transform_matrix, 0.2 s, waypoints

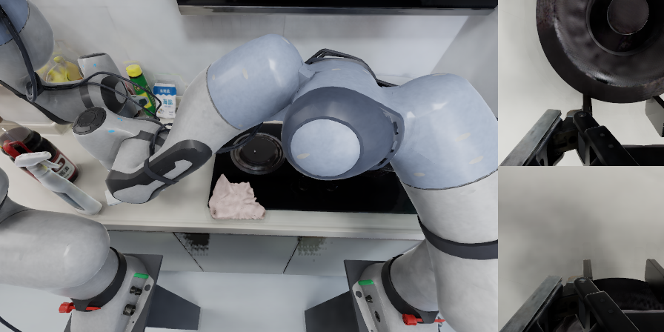R 269 338 52, 14 6 -99, -38 92 0, 52. L 404 393 48, -18 -8 -98, -41 91 0, 52. Camera -102 -3 687, 59 3 -81, 3 -100 -1
right matrix: -0.913 -0.382 0.143 0.269 -0.377 0.924 0.061 0.338 -0.156 0.001 -0.988 0.052; gripper: 0.052
left matrix: -0.896 -0.408 -0.178 0.404 -0.399 0.913 -0.084 0.393 0.197 -0.004 -0.980 0.048; gripper: 0.052

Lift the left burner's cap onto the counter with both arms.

right matrix: -0.910 -0.374 0.180 0.284 -0.368 0.928 0.067 0.366 -0.192 -0.005 -0.981 0.024
left matrix: -0.910 -0.368 -0.190 0.392 -0.362 0.930 -0.069 0.408 0.202 0.006 -0.979 0.029
